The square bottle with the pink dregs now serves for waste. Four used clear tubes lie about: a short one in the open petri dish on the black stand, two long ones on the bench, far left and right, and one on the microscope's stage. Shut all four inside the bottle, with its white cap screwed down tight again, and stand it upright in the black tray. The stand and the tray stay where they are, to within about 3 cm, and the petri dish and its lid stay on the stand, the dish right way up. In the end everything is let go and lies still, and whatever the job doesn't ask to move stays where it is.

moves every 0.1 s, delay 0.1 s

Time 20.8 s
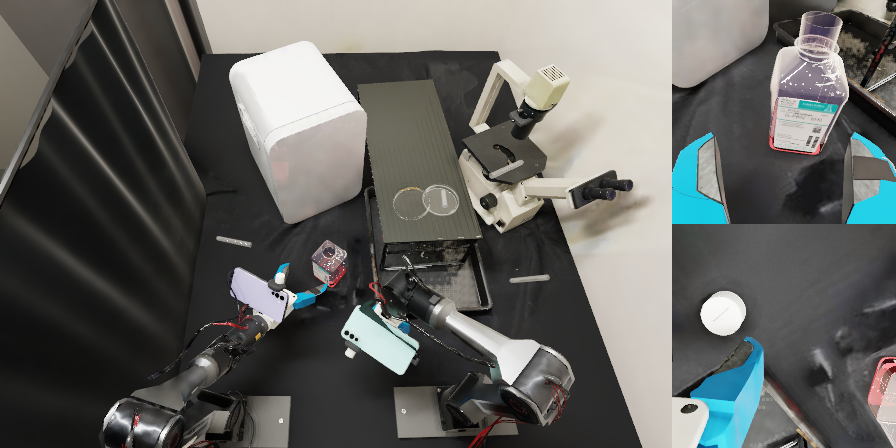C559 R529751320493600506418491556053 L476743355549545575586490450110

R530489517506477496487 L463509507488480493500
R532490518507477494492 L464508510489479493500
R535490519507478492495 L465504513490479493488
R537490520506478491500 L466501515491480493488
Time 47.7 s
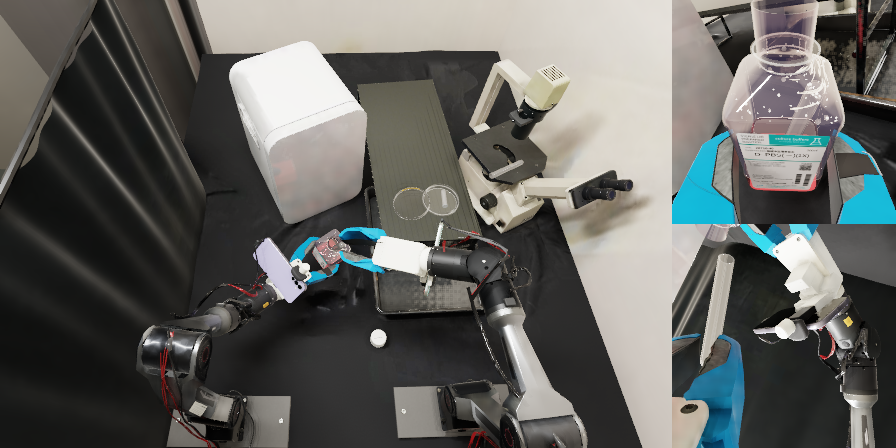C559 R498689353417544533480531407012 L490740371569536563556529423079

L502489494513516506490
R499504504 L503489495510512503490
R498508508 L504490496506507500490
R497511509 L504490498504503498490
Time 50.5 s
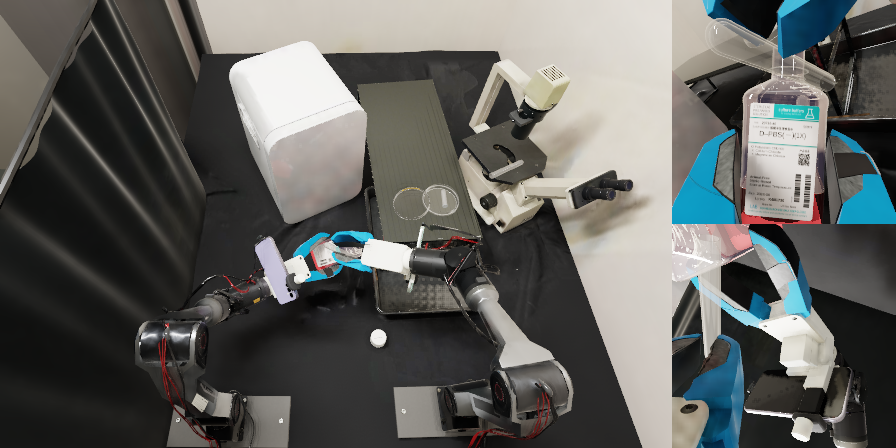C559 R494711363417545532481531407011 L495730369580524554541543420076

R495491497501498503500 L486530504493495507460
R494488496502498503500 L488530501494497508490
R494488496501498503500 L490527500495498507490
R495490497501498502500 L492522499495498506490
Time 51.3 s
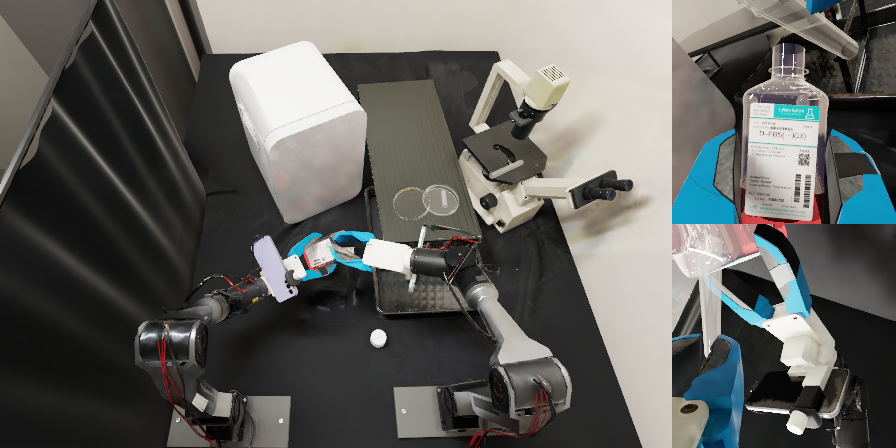C559 R494711363417545532481530407011 L490737371575532558544541420076

R500498500 L502500498
hold
hold
hold
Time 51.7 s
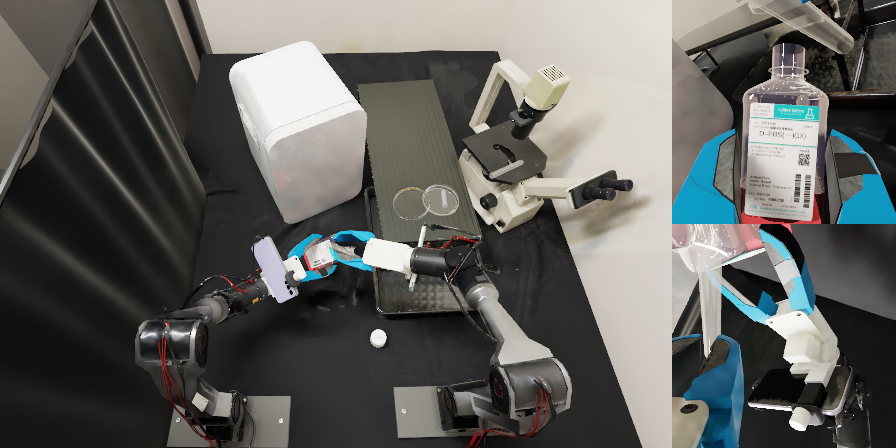C559 R494711363416545532480531407011 L490737371575532557544541420076

hold
R504487496
R507474492
R506467499494501500500 L504496502496496495490
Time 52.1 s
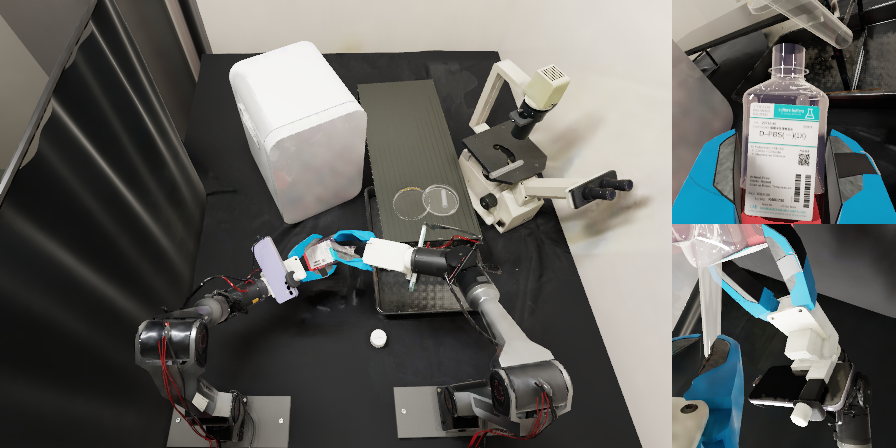C559 R494708363416544532480531407011 L490737371576532557544541420076

R505467509488503500500 L507494504493492491490
R505475521482506500500 L507494506490488488490
R504486526480507499500 L504494507489486487490
R504500522484506498500 L499495507492489491490
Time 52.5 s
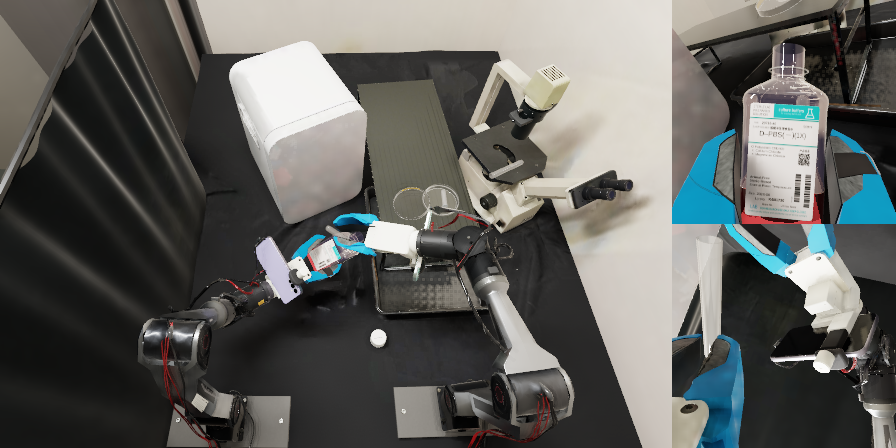C559 R495694365416545530477521405011 L493737370574530560552531421076

R505504520486506498500 L497496506493490492490
R505505519487506498500 L498497505493491493490
R505504519488506498500 L499497503493491493490
R504504517490506498500 L498497503494492494490
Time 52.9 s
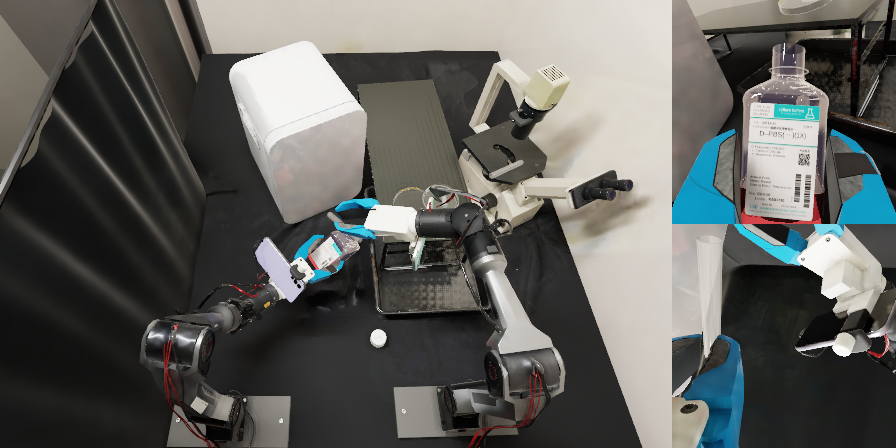C559 R496692372418550528471507404011 L493737371570529565563520425076

R503506511493504498500 L497498502492491491490
R503508507496502498500 L497500501490488489490
R502509505 L497502500492490491490
R502509505 L497503501494492494490
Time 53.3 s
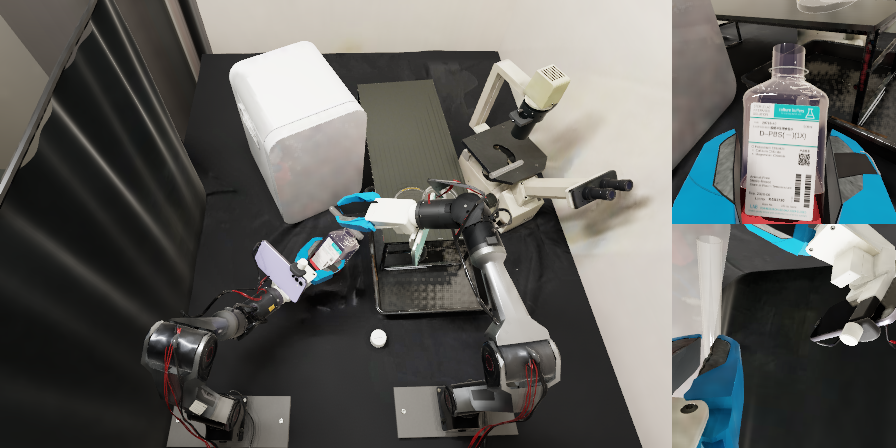C559 R497691374420552528468501405011 L493738371565530570571507430076

R502509505 L497503502496495495490
R502508505 L498504501497496496490
R501507504 L499504500498497496490
R501504503 L501501500498498497490
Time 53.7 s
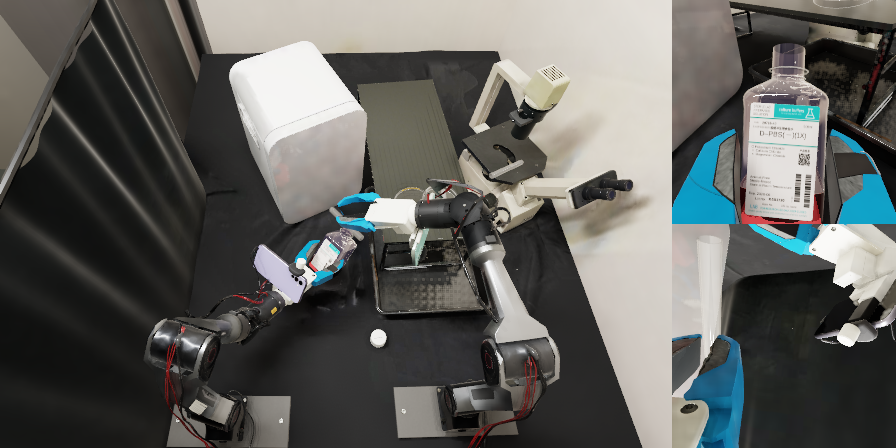C559 R497693374420554527468500405011 L492740371562530572576501435076

R501501503 L502498501
R501500502 L502498500
L502498501
L501498501
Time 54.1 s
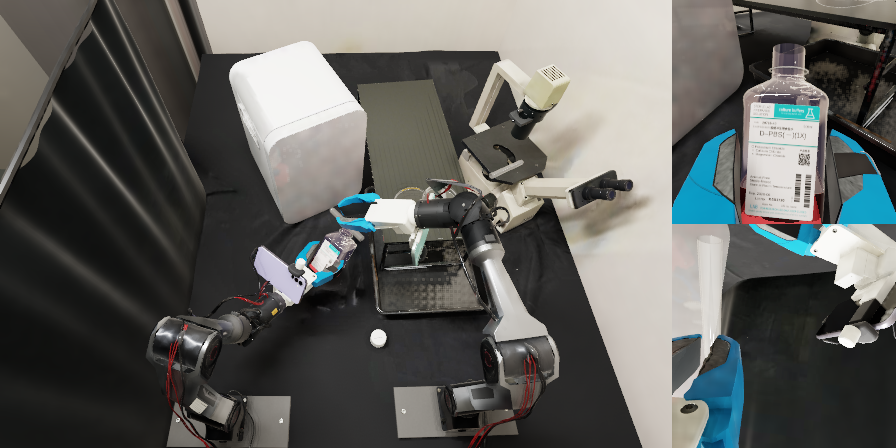C559 R497694374420554527468500405011 L492741371562530573576500435076

L501498501
L500498501
L501498501
L501498501
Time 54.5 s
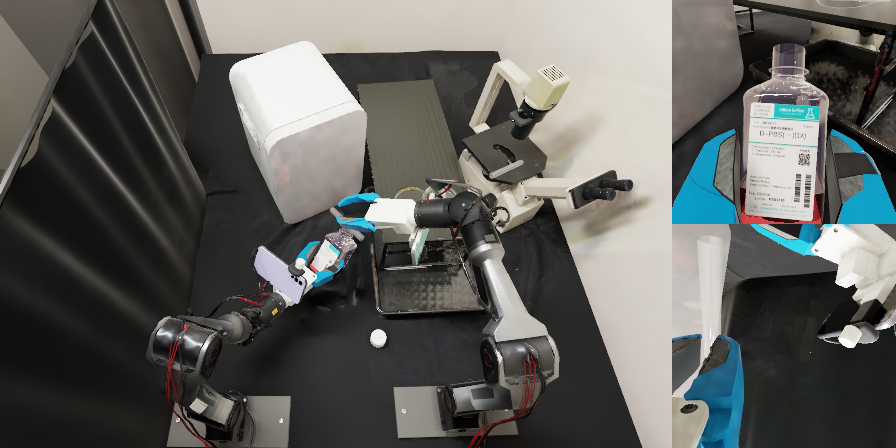C559 R497694375420554527467500405010 L492741371562530573576499436076

hold
hold
hold
hold
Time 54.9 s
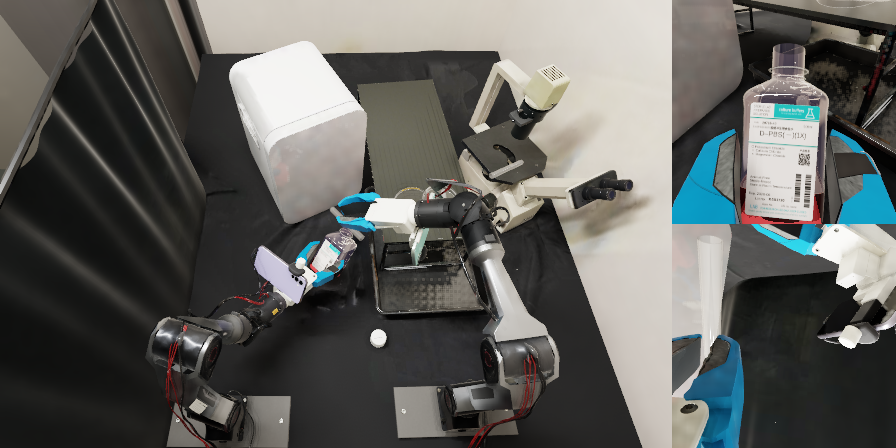C559 R497694375420554527467500406010 L492741371562530573576499436076

L500502501501500500506
L500505500
L500507500
L500510499
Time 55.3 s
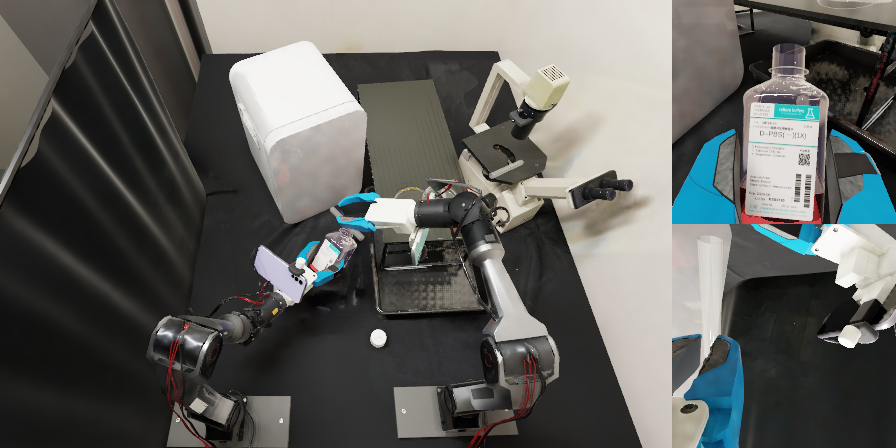C559 R497694375420554527467500406010 L492741371562530573577499436076

L496510494
L491509489499501502500
L488512485497501503500
L487514482496501504500
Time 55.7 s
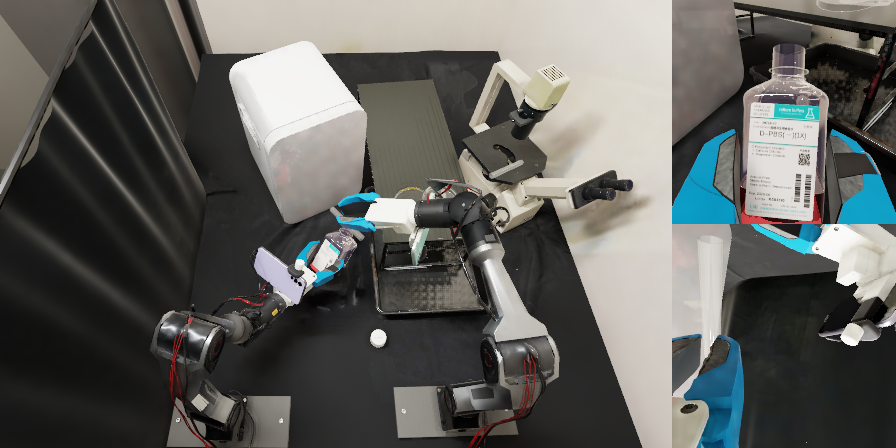C559 R497694375420554527467500405010 L492741371562528573576499436076

L488516481495501504500
L488517481495500504500
L488519480494500504500
L487521479493500505500
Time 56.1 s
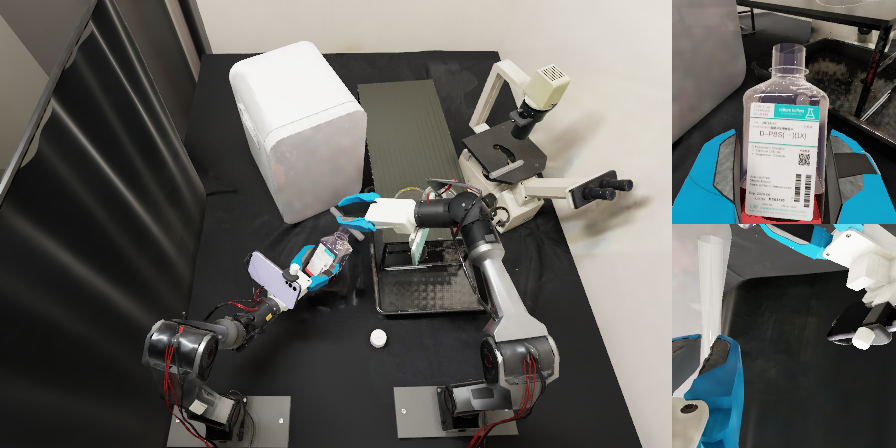C559 R497694375420554527467500405010 L489741367562530573576500436076

L490520483494501504500
L491522483493501504500
L491523482493501504500
L491524482493501505500
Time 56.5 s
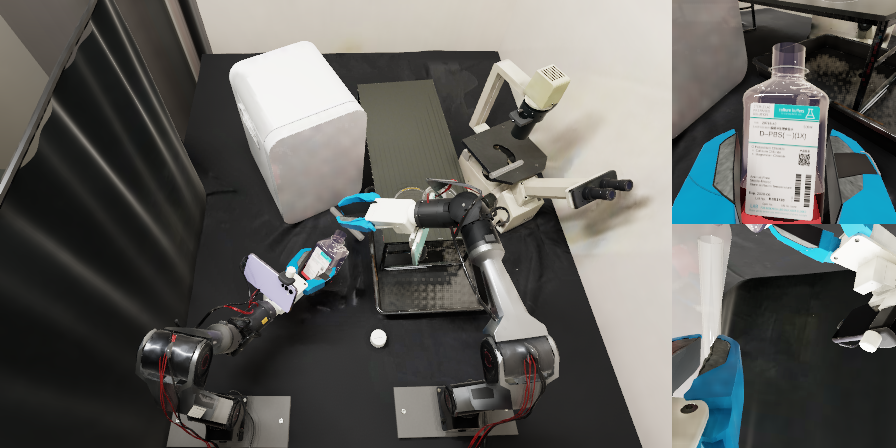C559 R497694375420554527467500405010 L486741365561531573576500435076

L492524484493500505500
L492526484493500505500
L491527483492500505500
L490528482492500505500
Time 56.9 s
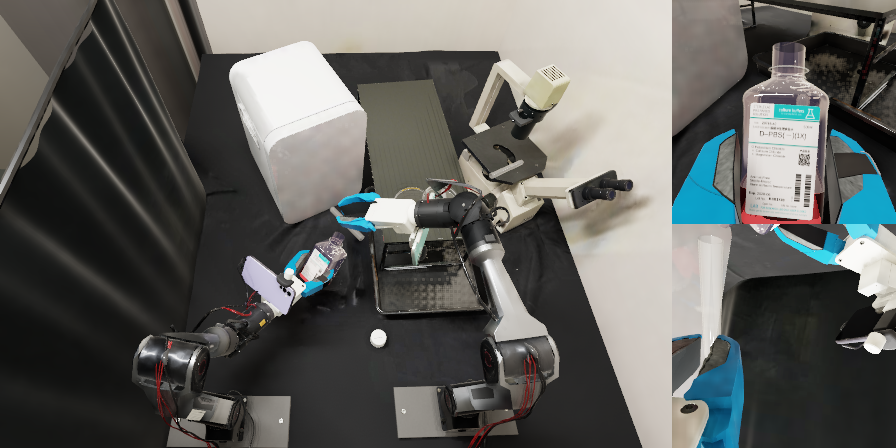C559 R497694375420554527467500405010 L485741364561532572576500436076

L490530481491501505500
L492529483492501505500
L493529484492500505500
L494529485492500505500
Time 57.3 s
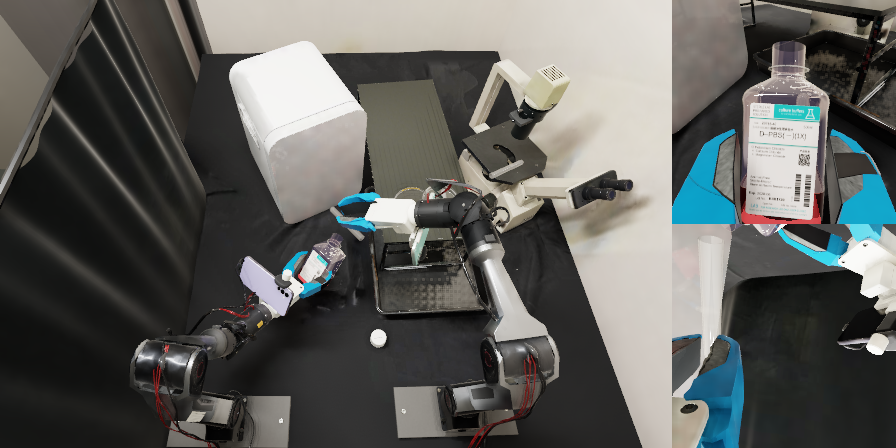C559 R497694375420554527467500405010 L484741363561533572576500435076

L493529485492500505500
L492529485492500505500
L493529485492500505500
L494527486492500505500
L495526488493500505500
L495525489493500504500
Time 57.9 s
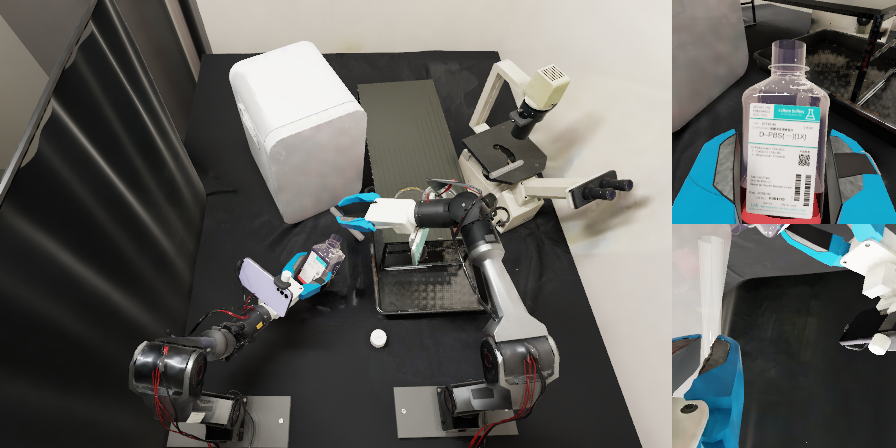C559 R497694375420554527467500405010 L484741362561533572576500435076

L496521491494500504500
L497519492495500503500
L497518493495500503500
L496518493495500503500
L496518493495500503500
L497518493495500503500
L497518493495500503500
L497518493495500503500
L497518494495500503500
L497518493495500503500
L497517494495500503500
L497518494495500503500
L495518491495500503509
L492518488494500503500
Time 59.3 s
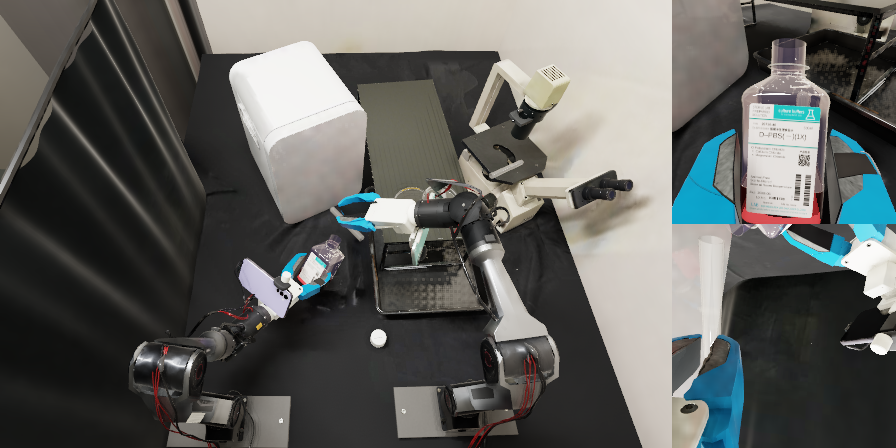C559 R497694375420554527467500405010 L483741362561533572576501436076

L491519485494500503500
L491518485494500503500
L492515486495501503500
L492511488496501502500
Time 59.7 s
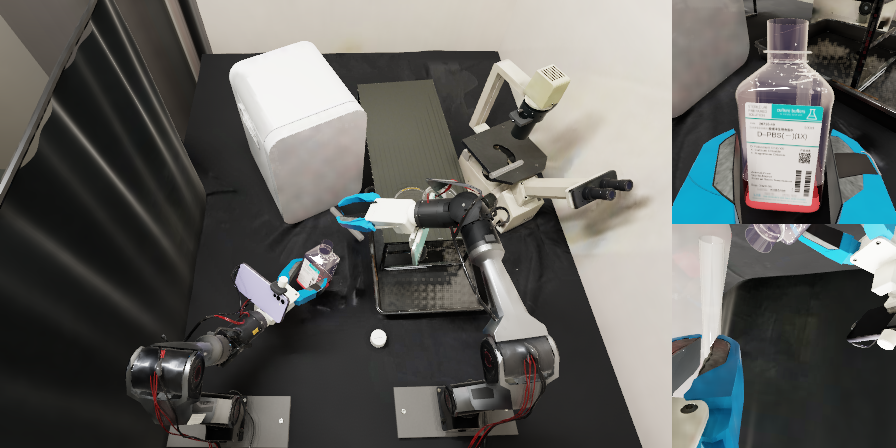C559 R497694375420554527467500405010 L480746358559538571577500436077

L495500492
L499484500505500497500
L504473509508500495500
L500500500500500500500
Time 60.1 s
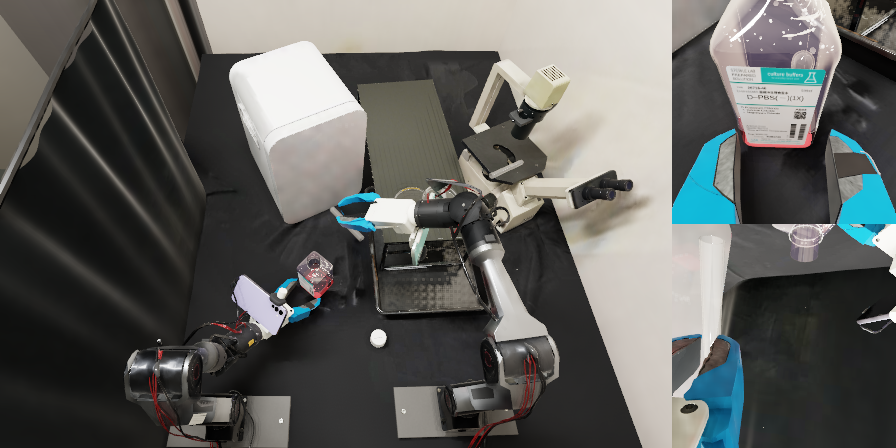C559 R497694375420554527467500405010 L476756349557550565576498435075

L500500500
L502494503
L505483511506500497500
L506479514506500496500
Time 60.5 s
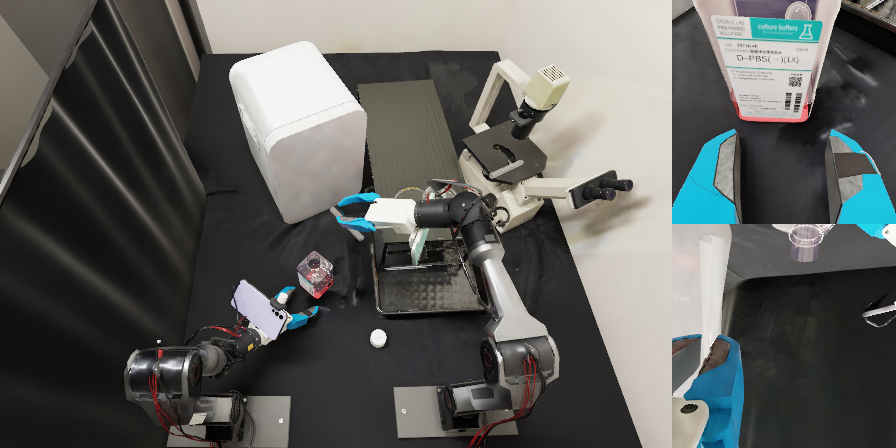C559 R497694375420554527467500405010 L474761345555556562576497435075

L506479514506500496500
L506479515506500496500
L506479515506500495500
L506480515506500496500
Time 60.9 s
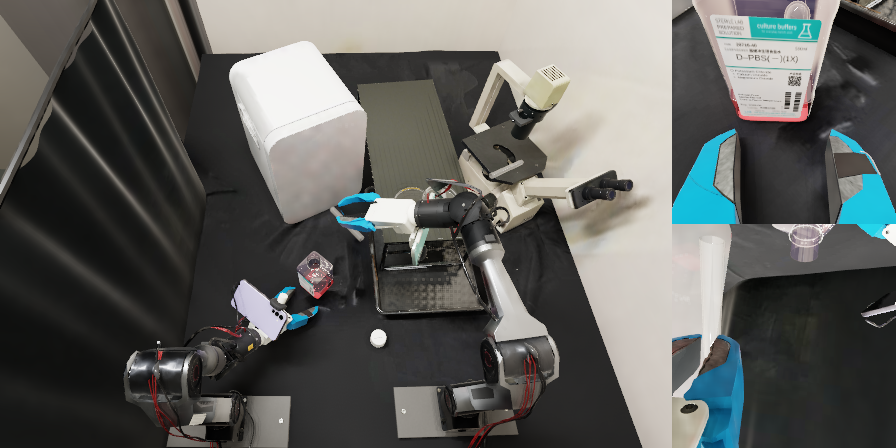C559 R497694375420554527467500405010 L474761345555556562576497435075

L505481514507500496500
L505484512506500497500
L503488509504500498500
L500495505
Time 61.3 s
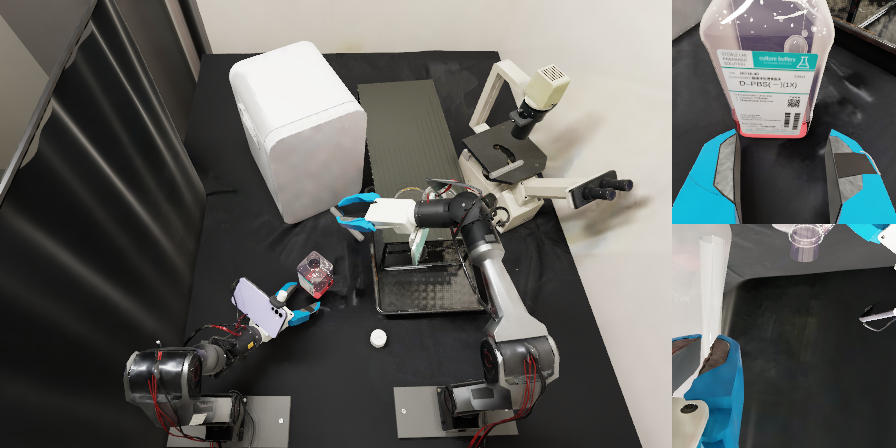C559 R497694375420554527467500405010 L476757347557551564576497435075

L498499502
hold
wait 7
L500499499501500500490
L500496499
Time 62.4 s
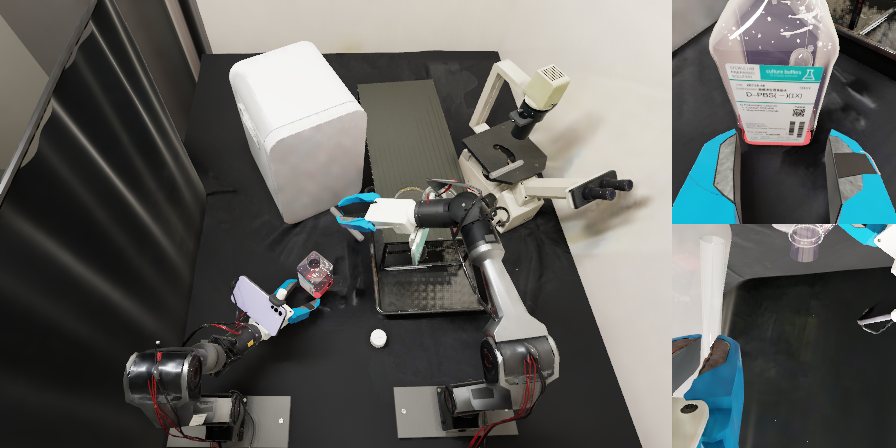C559 R497694375420554527467500405010 L476756349557550565576498435073

L500494498502500498492
L500493498
L502493496502501498529
L503492495502502497530
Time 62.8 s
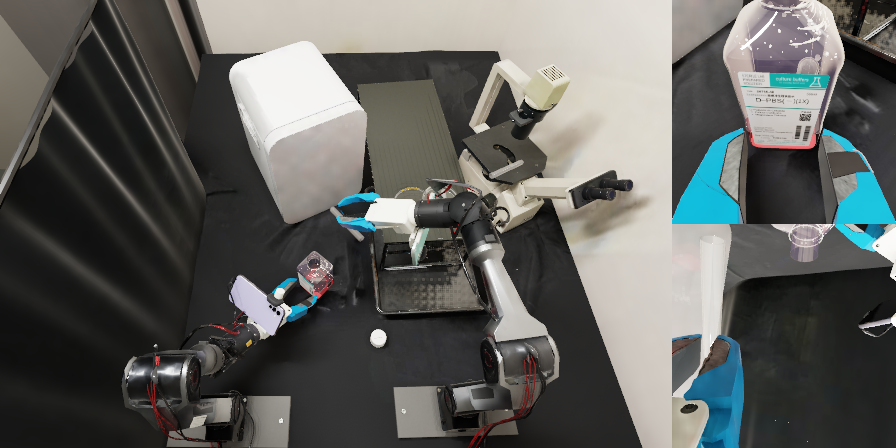C559 R497694375420554527467500405010 L475754350557548567577499436069

L503488499503502497538
L505484502504502496523
L508483509504502496508
L510482516505502495500
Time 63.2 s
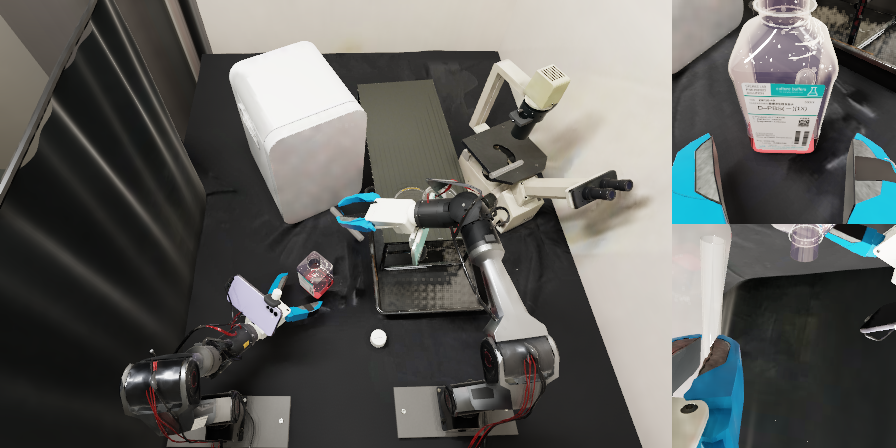C559 R497694375420554527467500405010 L475752350558545567576499435113

L515486521504502496492
L521493521502502497493
L515497515501500498486
L507500509500499499488
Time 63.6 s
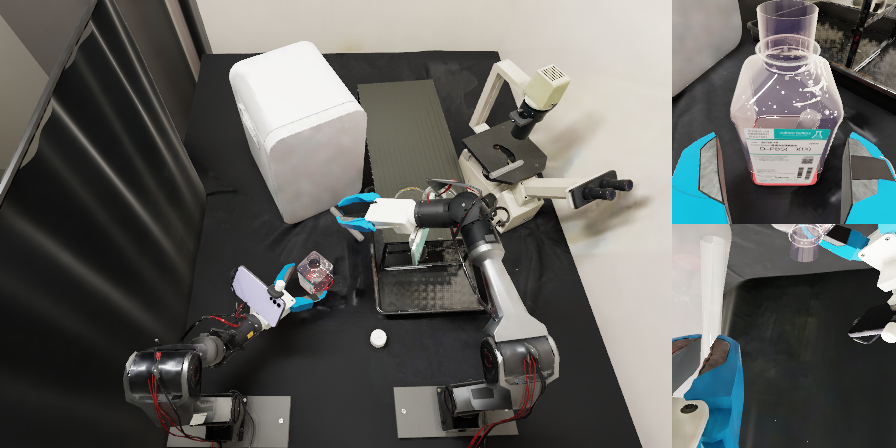C559 R497694375420554527467500405010 L479748356561541568575499434103

L501502504500499500494
L501503501
L501503501
L502503500
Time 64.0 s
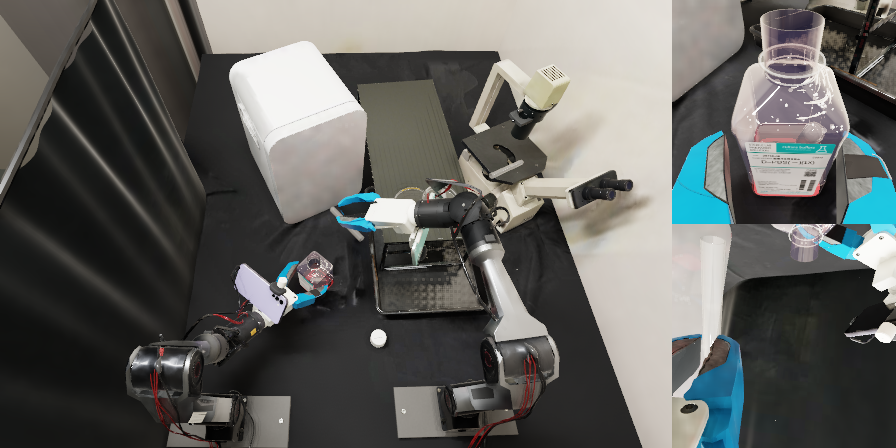C559 R497694375420554527467500405010 L480748357560540569576499434095

L502501500500501500460
L501500501500501500460
L500499501500500500460
L501499500500500500460
